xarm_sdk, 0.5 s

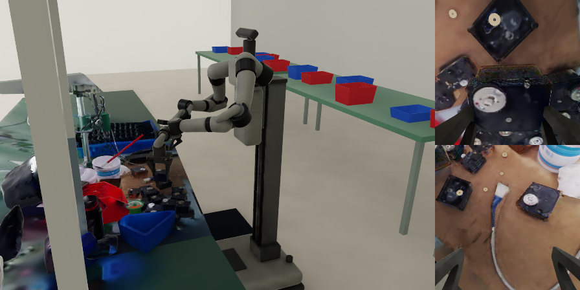R 441 -96 137, 57 41 -72, 58 -81 0, 89. L 510 137 96, 0 1 -100, -89 45 1, 57. Base. Camera 816 1724 814, -32 -88 -34, -94 34 0
right.set_servo_cartesian([440.5, -95.8, 136.5, 180.0, -44.3, 35.7])
right.set_gripper_position(841)
left.set_servo_cartesian([510.0, 136.8, 95.6, 179.5, 0.6, -116.6])
left.set_gripper_position(535)
base.move(0.0, 0.0, 0.0)

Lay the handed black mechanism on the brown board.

right.set_servo_cartesian([439.9, -54.6, 122.3, 180.1, -52.1, 35.2])
left.set_servo_cartesian([510.9, 118.6, 103.0, 180.3, 0.8, -97.5])
left.set_gripper_position(150)
